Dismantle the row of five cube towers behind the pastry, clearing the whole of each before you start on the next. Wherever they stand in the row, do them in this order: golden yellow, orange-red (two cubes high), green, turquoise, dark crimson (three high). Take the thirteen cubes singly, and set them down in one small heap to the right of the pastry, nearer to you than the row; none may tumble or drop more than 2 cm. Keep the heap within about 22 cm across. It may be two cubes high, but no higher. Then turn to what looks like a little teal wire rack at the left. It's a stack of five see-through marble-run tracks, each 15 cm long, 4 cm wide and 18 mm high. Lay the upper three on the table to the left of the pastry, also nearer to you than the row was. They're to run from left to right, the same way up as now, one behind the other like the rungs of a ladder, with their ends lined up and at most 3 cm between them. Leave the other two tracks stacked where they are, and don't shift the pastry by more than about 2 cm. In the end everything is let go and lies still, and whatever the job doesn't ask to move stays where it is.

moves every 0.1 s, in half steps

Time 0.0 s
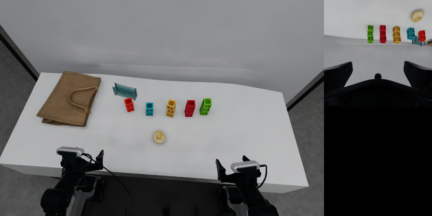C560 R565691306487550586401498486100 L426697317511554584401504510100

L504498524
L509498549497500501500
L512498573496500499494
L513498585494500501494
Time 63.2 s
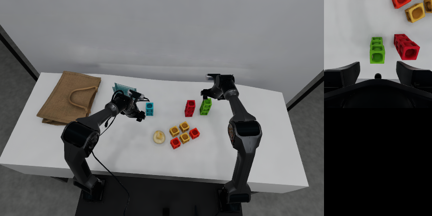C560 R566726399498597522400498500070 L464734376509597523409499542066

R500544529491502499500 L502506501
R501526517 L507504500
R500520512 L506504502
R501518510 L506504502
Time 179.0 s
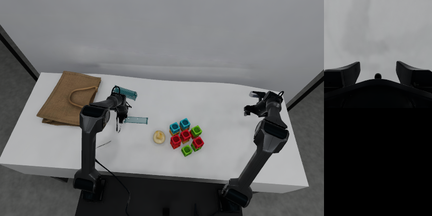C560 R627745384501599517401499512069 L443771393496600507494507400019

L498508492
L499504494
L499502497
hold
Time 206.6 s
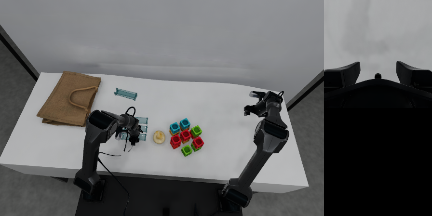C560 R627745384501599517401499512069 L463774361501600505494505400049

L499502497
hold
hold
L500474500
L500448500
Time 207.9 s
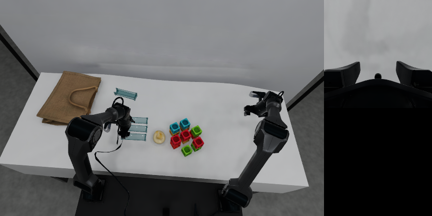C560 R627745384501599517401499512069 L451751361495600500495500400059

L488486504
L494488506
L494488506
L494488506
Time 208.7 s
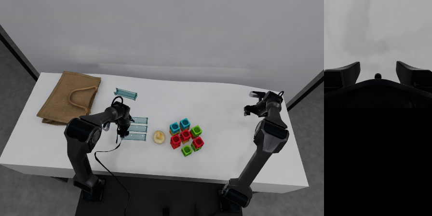C560 R627745384501599517401499512069 L451749362494600501493500400059

hold
hold
hold
hold
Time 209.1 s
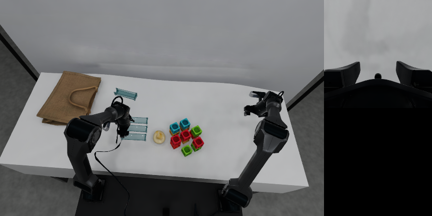C560 R627745384501599517401499512069 L451749362494600501493500400059

hold
hold
hold
hold
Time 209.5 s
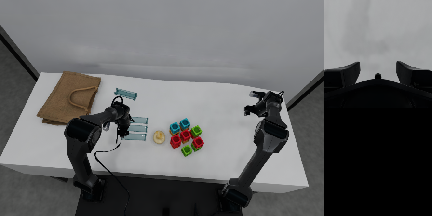C560 R627745384501599517401499512069 L451749362494600501493500400059

hold
hold
hold
hold
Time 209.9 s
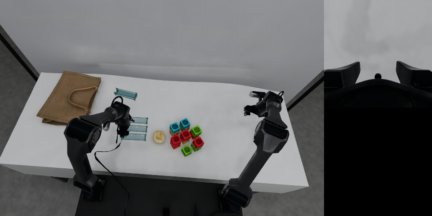C560 R627745384501599517401499512069 L451749362494600501493500400059

done
